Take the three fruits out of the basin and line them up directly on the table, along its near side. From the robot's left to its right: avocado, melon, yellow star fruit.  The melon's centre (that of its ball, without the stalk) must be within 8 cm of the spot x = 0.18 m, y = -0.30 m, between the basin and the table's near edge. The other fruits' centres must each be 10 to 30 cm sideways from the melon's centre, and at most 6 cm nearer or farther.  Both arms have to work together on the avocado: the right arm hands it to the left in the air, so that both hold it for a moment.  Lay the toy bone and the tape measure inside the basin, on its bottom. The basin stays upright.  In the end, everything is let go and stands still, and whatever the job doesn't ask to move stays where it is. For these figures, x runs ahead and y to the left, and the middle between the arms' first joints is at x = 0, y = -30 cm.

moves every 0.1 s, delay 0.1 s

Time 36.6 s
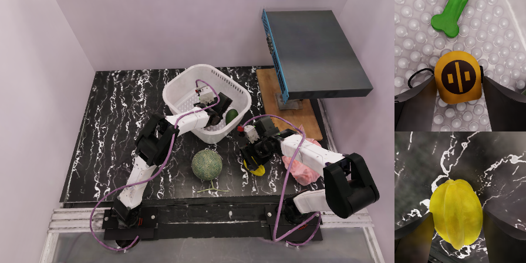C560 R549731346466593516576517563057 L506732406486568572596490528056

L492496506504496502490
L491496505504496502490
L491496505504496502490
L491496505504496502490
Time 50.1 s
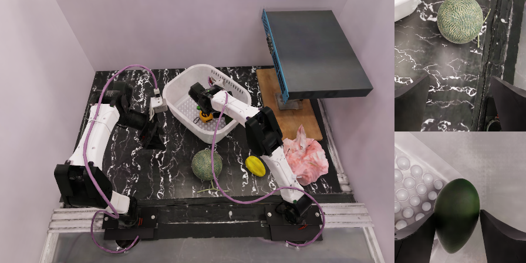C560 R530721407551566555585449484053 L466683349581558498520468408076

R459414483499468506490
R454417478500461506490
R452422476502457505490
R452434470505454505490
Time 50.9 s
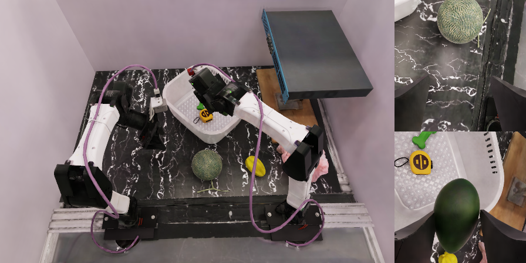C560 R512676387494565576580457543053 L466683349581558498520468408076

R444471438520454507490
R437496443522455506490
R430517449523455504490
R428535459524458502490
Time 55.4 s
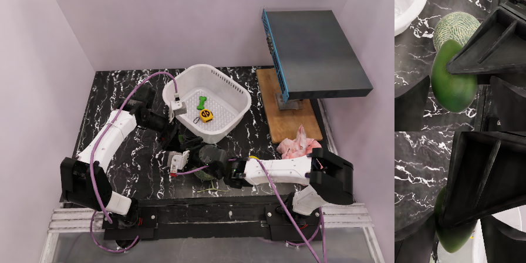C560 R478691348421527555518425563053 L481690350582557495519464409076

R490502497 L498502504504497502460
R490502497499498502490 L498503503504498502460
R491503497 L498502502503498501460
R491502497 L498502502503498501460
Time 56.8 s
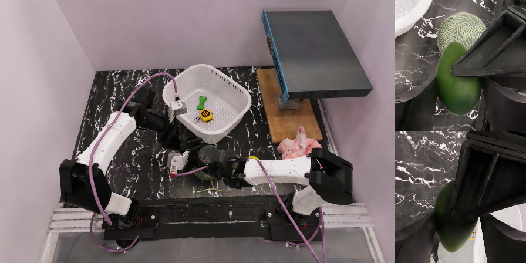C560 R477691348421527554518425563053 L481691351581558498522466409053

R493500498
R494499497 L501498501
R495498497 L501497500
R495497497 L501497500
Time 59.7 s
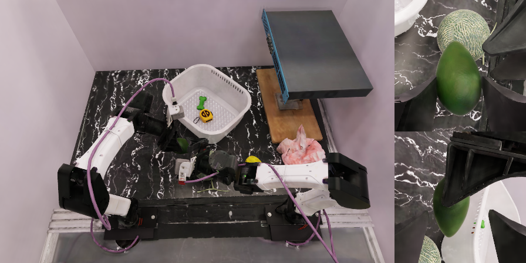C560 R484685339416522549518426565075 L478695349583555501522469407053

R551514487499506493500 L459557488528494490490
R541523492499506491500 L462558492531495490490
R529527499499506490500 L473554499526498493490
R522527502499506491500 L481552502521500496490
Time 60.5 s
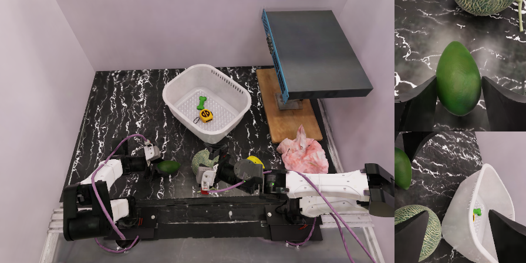C560 R497682333416522549519426564075 L462726340589540524528495404053

R514518504499505494500 L498513504503500501490
R513517504500504495500 L498509502
R513517504500504495500 L498507500
R513516504500504495500 L498507498
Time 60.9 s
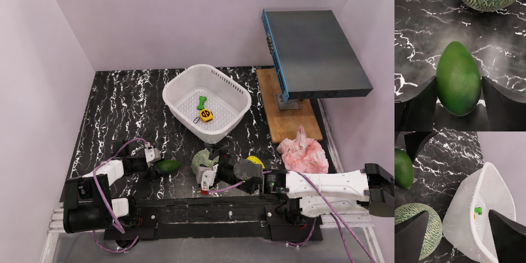C560 R497683333416523550518426565075 L462729342589539525527500404053

R513516504500504495500 L498508497497499501524
R513516504500504495500 L498508496497499500524
R513516504500504495500 L498508496496499500523
R513516504500504495500 L498508495496499501500
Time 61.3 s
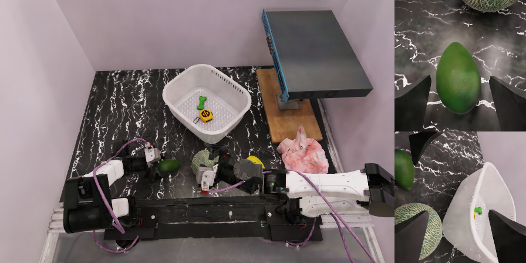C560 R497683333416523550518426565075 L462728343589538525527501404075

R511515504500504495500 L497508495496498501500
R508510504500503497500 L497508496496498501500
R504505503 L497508496496498501500
R503502502 L494491494496498501500
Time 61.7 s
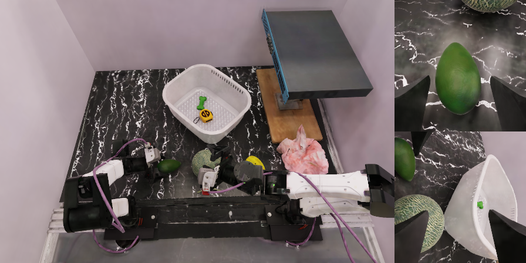C560 R499686333418526551517425564075 L462728343589538525527501404076

R502501502 L492474492496498501500
R502501502 L491452492496498501500
R502501502 L492437492496499501500
R502501501 L496448486492500500500
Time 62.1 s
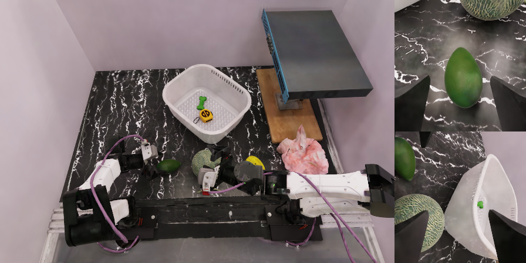C560 R500686333418526551517425564075 L460718344588538528528507404076

R502501502 L498464481488500499500
R502501501 L499488480485499499500
R501501502 L499499484487499499500
R501502501 L498503489490499500500
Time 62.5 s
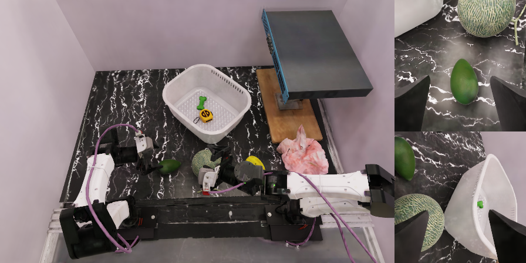C560 R500686333418526552517425564075 L460705343589538527527505404076

R501502501 L498503493493499500500
L497502496494498500500
L497502498495498501500
L497502498495498501500
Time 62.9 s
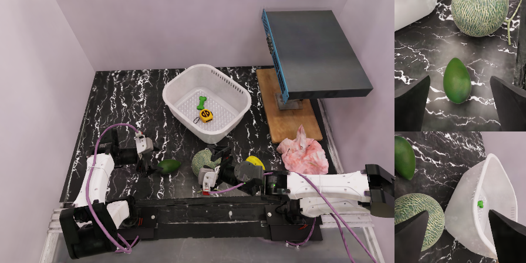C560 R500686333418526552517425564075 L460705341589538525527502404076

L497502498496498501500
L497502498495498501500
L497502498495498501500
L497502498495498501500
L497502498495498501500
L497502498495498501500
L497502499496499501500
L497503499497499501500
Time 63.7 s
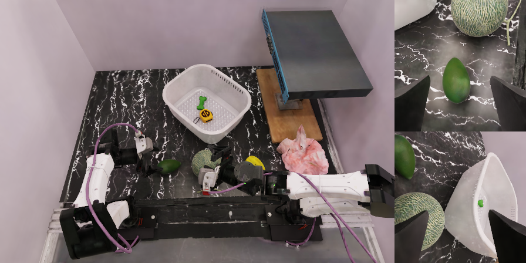C560 R500687333419526552517425564075 L460705341589538525527501404076

L498504500497499501500
L498504499
L499504500
L499504500
L499504500
L499504500
L499504500
L499504500
L499504500
L499504500
L499503500
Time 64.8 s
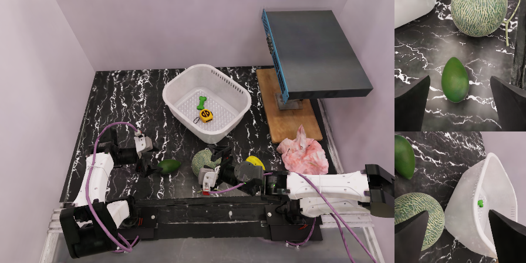C560 R500687333419526552517425564075 L460705340589538525528499404076

L499503500
L499503500
L499503500
L499503500
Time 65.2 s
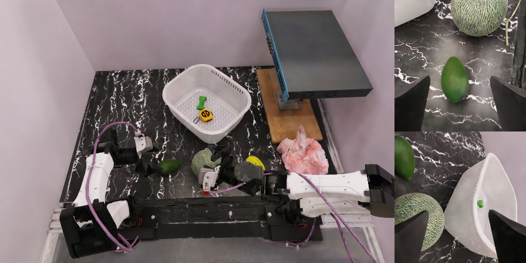C560 R500687333419526552517425564075 L460705340589539525528499404076

L499503500
L499503500
L499502500
L499502500
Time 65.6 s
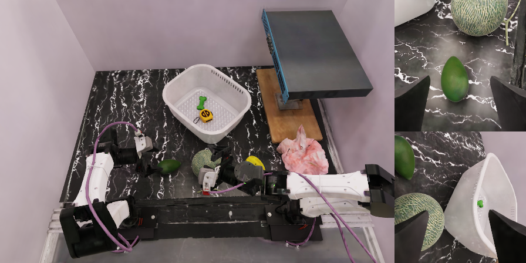C560 R500687333419526552517425564075 L460705340589539525528498404076

L499502500
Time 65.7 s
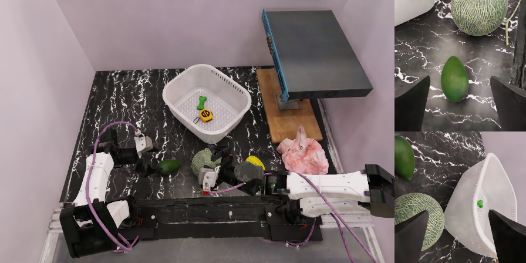C560 R500687333419526552517425564075 L460705340589539525528498404076

done
